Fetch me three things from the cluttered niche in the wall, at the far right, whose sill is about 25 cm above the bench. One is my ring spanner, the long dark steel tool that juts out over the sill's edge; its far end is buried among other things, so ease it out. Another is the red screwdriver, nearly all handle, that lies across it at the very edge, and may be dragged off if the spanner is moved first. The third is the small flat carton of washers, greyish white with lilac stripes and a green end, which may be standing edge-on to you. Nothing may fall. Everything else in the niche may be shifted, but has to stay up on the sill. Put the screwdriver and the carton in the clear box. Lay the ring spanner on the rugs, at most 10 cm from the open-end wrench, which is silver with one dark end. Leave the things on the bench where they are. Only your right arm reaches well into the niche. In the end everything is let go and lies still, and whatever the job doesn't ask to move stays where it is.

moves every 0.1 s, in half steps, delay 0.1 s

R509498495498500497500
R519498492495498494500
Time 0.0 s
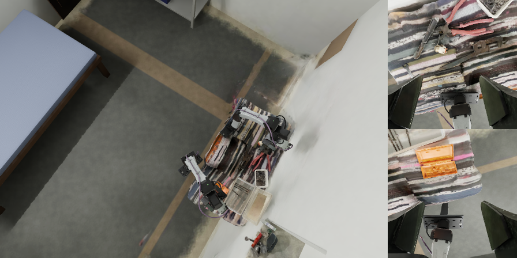C576 R533879231531589465427499432087 L636878322533587464426499433087

R542496482489496486500
R563494476484494480500
R591488466476494470500
R610478458470494462500
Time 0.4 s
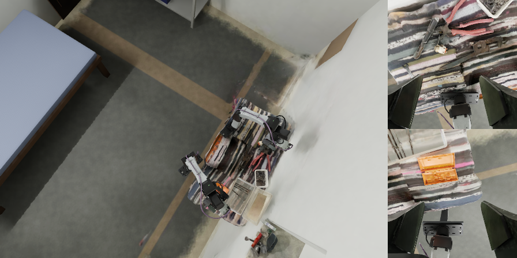C576 R538881228535586462428499430087 L636878322533587464426499433087

R622470451464494455500
R626460446459494451500
R624452444457494450500
R623442443456494448500
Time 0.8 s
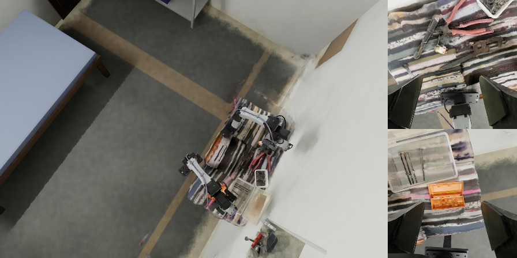C576 R555883221549574455432500427087 L636878322533587464426499433087

R620438442456494448500
R619438444457494450500
R617440445457494450500
R619446444460494450500
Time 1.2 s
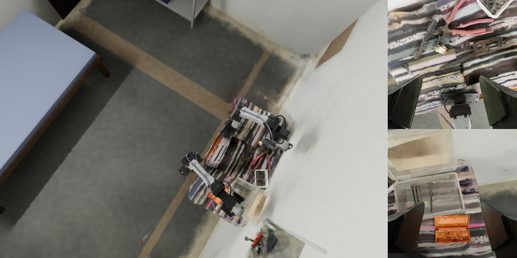C576 R572880215564554446435500424087 L636878322533587464426499433087

R619454444463494453500
R616454446464494455500
R601450453466494458500
R587448461469496461500
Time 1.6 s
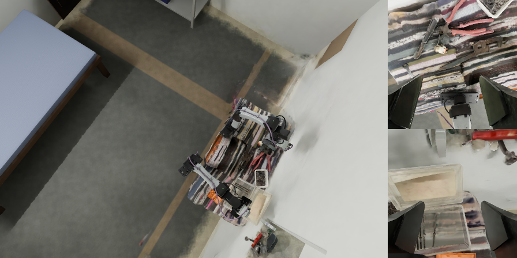C576 R588879207574534443439500421087 L636878322533587464426499433087

R564450472474498467500
R549456481480498472500
R530466489487500480500
R518474493492500486500
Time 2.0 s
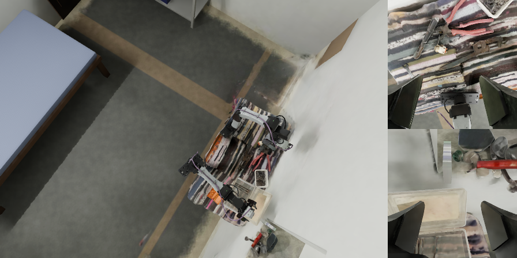C576 R597876203579519441440499420087 L636878322533587464426499433087

R513484497494500489500
R512490498497500492500
R510494500498500494500
R510494500
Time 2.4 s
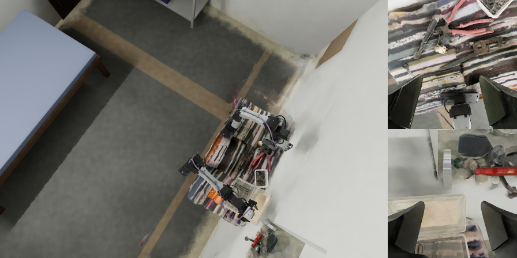C576 R598874202579515441440499420087 L636878322533587464426499433087

R510494500
R510494500
R510494500
R510494500
R510494500
R507496499
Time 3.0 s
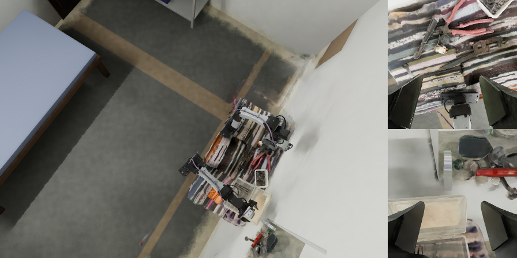C576 R598873202579514441441499420087 L636878322533587464426499433087

R502496499
R499496498
hold
hold
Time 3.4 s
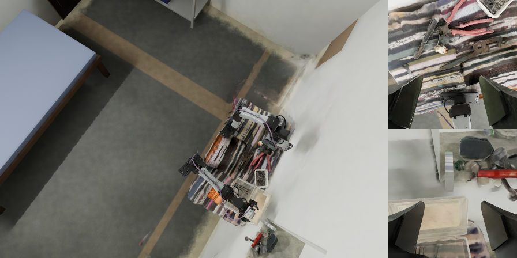C576 R599873202580514441441500419087 L636878322533587464426499433087

hold
R503500498501502502463
R508504494502502503463
R518512488507500509478
R529514485511500514500
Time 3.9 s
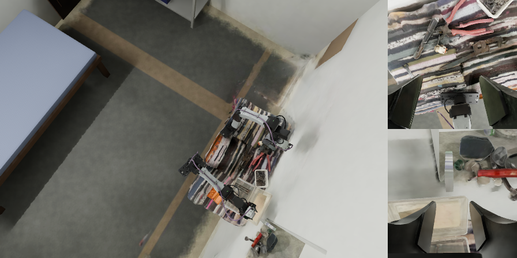C576 R600875202580515441441500420051 L636878322533587464426499433087

R536514481513500520500
R539520482517498525500
R536528481517498525500
R529538482518500526500
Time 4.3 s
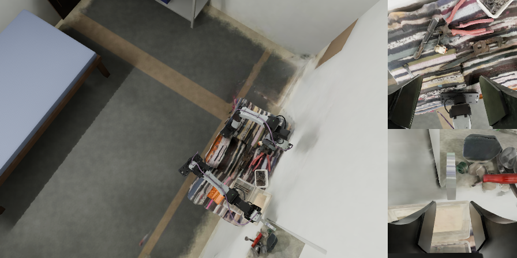C576 R608876197579524443441500419051 L636878322533587464426499433087

R521540488516500523500
R518532491511500520500
R514526492508500517500
R515518490506500513500
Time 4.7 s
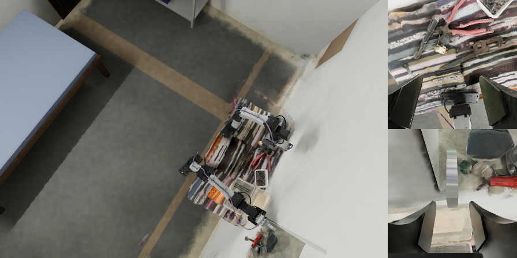C576 R612881195577532445441501419051 L636878322533587464426499433087

R516514488506500511500
R516514488505500509500
R514516489505500509500
R515516490503500510500
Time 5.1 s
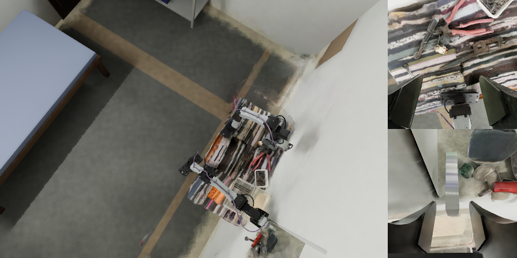C576 R616883192576536445441501419051 L636878322533587464426499433087

R514514492502500509500
R512510493502500509500
R505508496503500508500
R506506495502500506500
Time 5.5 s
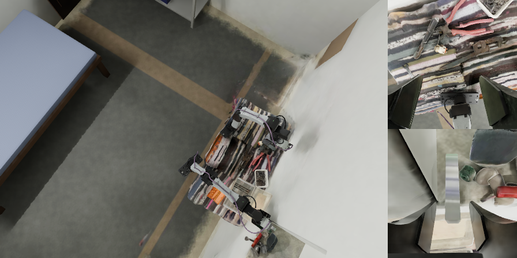C576 R618885191575538446441501419051 L636878322533587464426499433087

R506506495
R505506493
R505506493
R506506495
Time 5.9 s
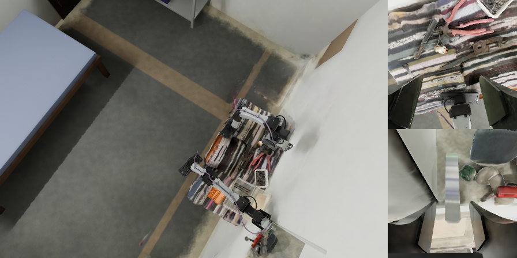C576 R618885191575539446441501419051 L636878322533587464426499433087

R506506495
R506506495
R506506495
R506506495
R505506496
R506506495
R506506495498500501460
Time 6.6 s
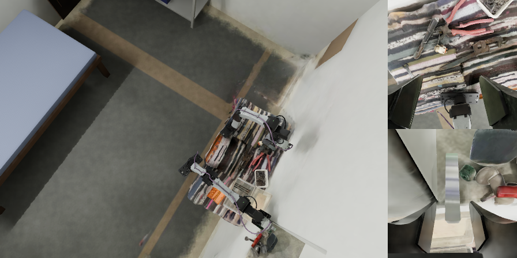C576 R618885191574540446441501419051 L636878322533587464426499433087

R506506495498500501460
R503502495498500501465
R500496497498500501483
R500496497498500501484
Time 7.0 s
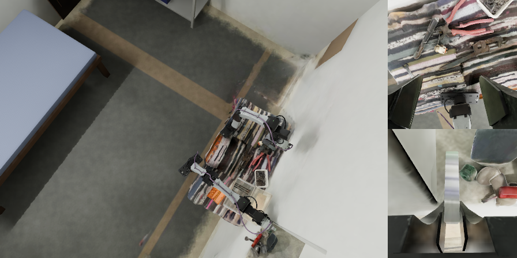C576 R619887190574540446441501419018 L636878322533587464426499433087

R500496497498500501484
R499496498
R499496498
R499496498
R499496498
R499496498
R499496498
R498488501497498500490
R495482504496498498490
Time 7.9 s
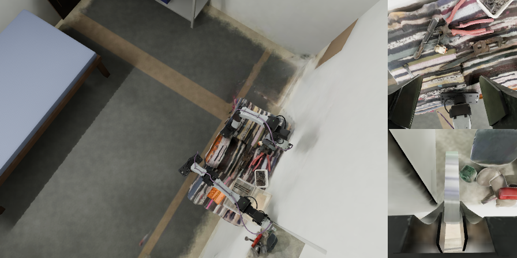C576 R619887190574540446441501419018 L636878322533587464426499433087

R492466506492498493490
R488448507488498489490
R480422513485500481490
R469396522481500477490
R438384544483502478490
R415372560483506478490
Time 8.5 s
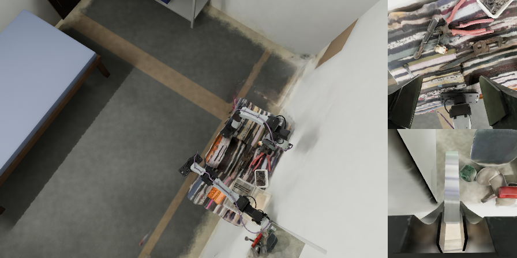C576 R618886191575537446441501419018 L636878322533587464426499433087

R393384578488512484490
R384402585491518489490
R394446585498534494490
R404492582504546499490
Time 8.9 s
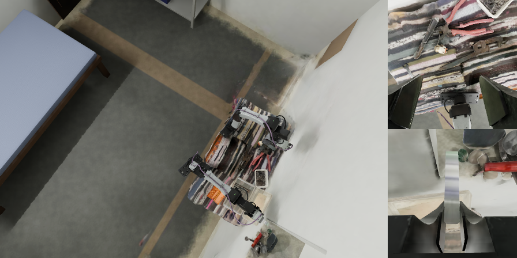C576 R603877202572535440437499423018 L636878322533587464426499433087

R423532567510560503490
R430554553514570504490
R432562539512580503490
R428562535511586501490
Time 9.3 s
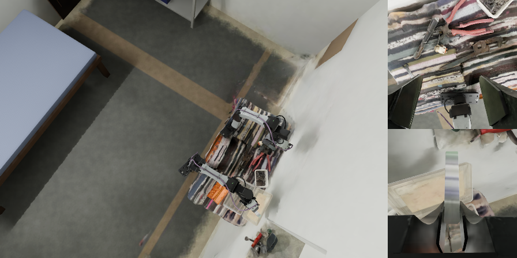C576 R596885216552542426418499442018 L636878322533587464426499433087

R428564532511588501490
R430576528512588503490
R435590524513584507490
R437582524511580507490
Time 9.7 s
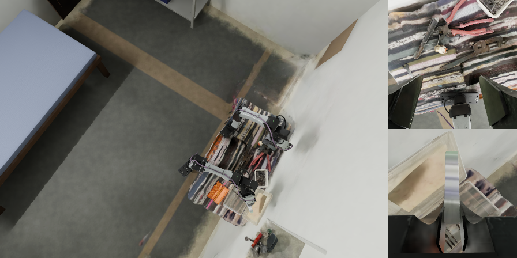C576 R592896222526547416404501471018 L636878322533587464426499433087

R439572523507574505490
R439568523505572503490
R441578519505564506490
R443586515506560508490
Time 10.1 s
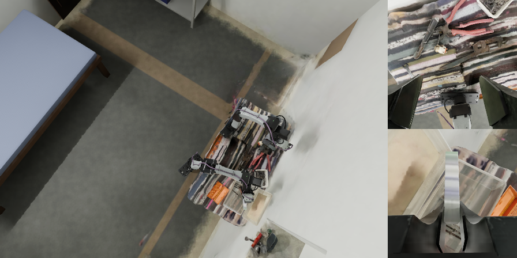C576 R591911226498554416400502504018 L636878322533587464426499433087

R445588511505552509490
R449586507503544508490
R453576502501534507490
R455568498501528507490
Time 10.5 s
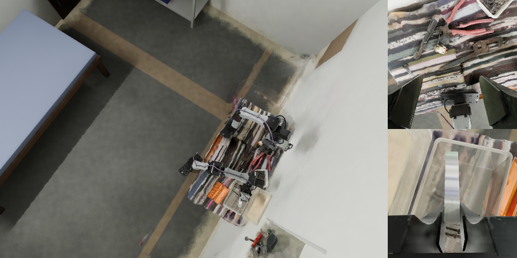C576 R589928227479558421404502527018 L636878322533587464426499433087

R456562496502522509490
R455562498504518512490
R455556498504512515490
R456550496503510513490
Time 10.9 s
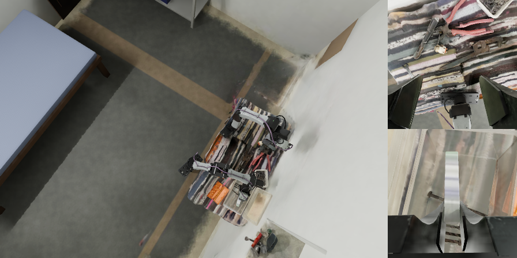C576 R589937228474559423406504535018 L636878322533587464426499433087

R458538495503508513490
R459530494503506513490
R459522494503506513490
R457518494504506515490
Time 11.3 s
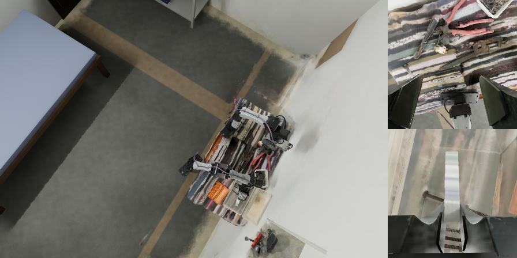C576 R589942228473559424407505536018 L636878322533587464426499433087

R455514495504506515490
R456512496504504515490
R455512498504504517490
R456508499504504517490
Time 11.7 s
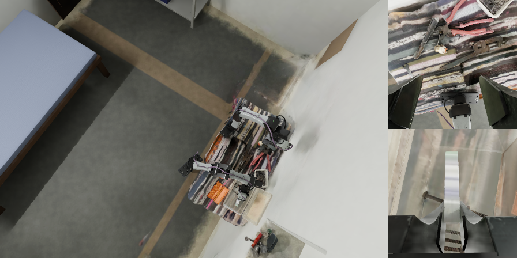C576 R589943227473559424407505537018 L636878322533587464426499433087

R456506499504504517490
R456506499504504517490
R458506498504504517490
R458506498504504517490
R458506498504504517490
R456506499504504517490
R458506498504504517490
R458506498504504517490
R458506498504504517490
R458506498504504517490
R458506498504504517490
R459506500504504515490
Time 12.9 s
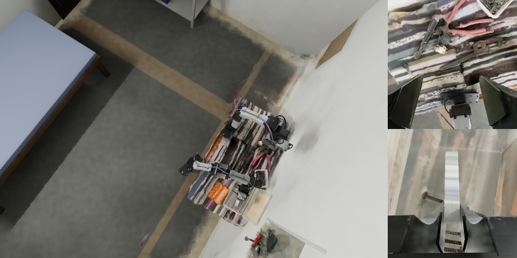C576 R588944227473559424407505537018 L636878322533587464426499433087

R467504503503502513490
R477502506503502510490
R481500505503500508490
R484500505505500506490
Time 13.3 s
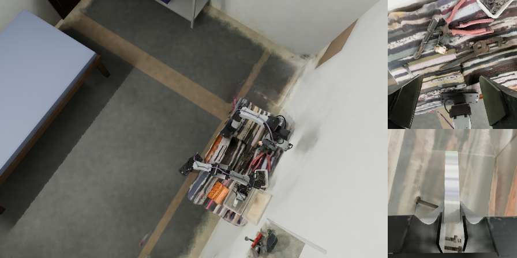C576 R585944226469557424408501538018 L636878322533587464426499433087

R489500506
R491500507
R492500506
R492500506
R492500506
R492500506504500505522
R492500506504500505522
R492500506504500505519
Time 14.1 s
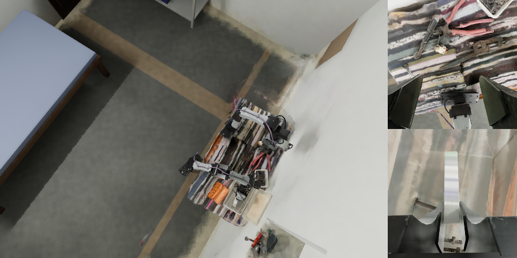C576 R585944226469557424408500538029 L636878322533587464426499433087

R495500507
R497500505
R498500504
R501500504
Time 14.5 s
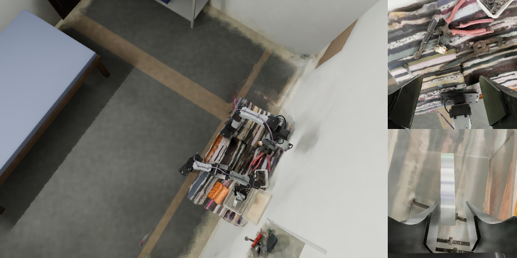C576 R584944226468557425408498538038 L636878322533587464426499433087

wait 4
R501492504
R502484503502498499500
R505462506500494497500
R507442509500492497500
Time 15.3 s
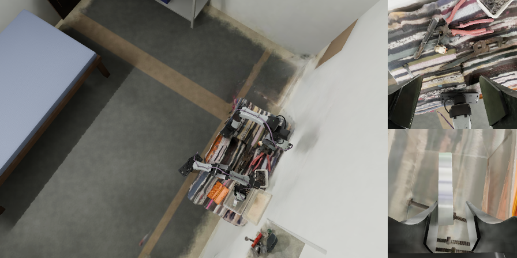C576 R583944227467558425408497538038 L636878322533587464426499433087

R510410513501488494500
R514376514499484493500
R519348508500474490500
R522336505498466488500
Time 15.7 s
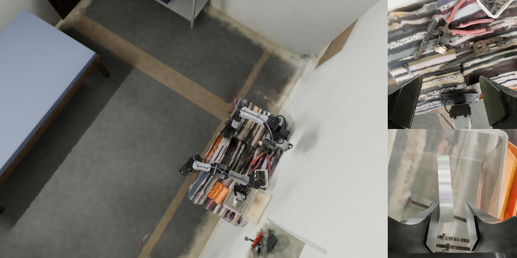C576 R582939228468558426407494535038 L636878322533587464426499433087

R519346498499456493500
R521360488501446494500
R526376474501438494500
R525388464499432496500
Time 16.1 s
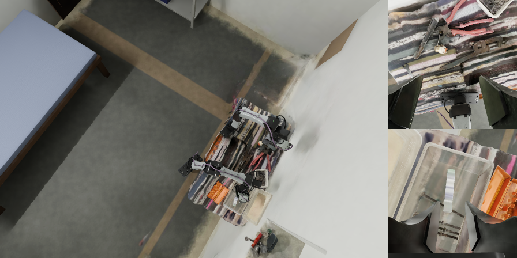C576 R583919228483560422402493516038 L636878322533587464426499433087

R528390452498426494500
R533388448497420492500
R542380446493412495500
R546372445489406496500
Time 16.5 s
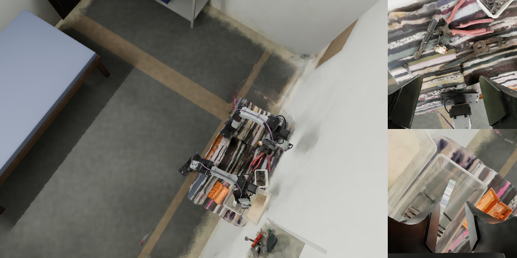C576 R581908220507566425402489481038 L636878322533587464426499433087

R548372444483400504500
R551364442475396507500
R554356439466394512500
R554358439458394518500
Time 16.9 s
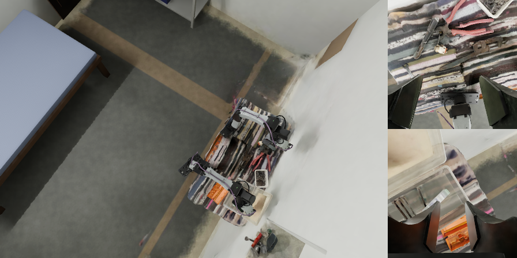C576 R582900212527569433418481447038 L636878322533587464426499433087

R554380439451398529500
R547410440447400540500
R541434442445406549500
R535436441439408551500
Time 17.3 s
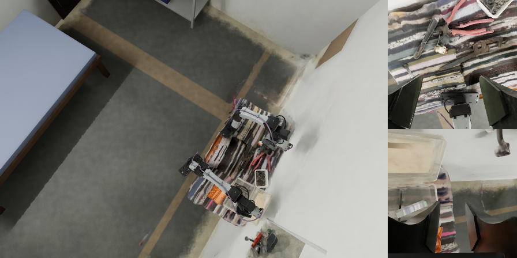C576 R585886202545565438453458422038 L636878322533587464426499433087

R537428437435410550500
R537424434432410546500
R544428430433416541500
R548436429433420538500
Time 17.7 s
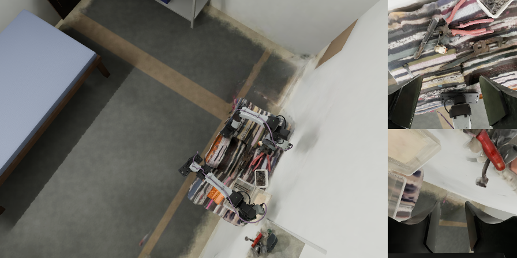C576 R587883191550566444507432427038 L636878322533587464426499433087

R558450431437432530500
R565458430441440522500
R565460438448452511500
R565448440452460500500
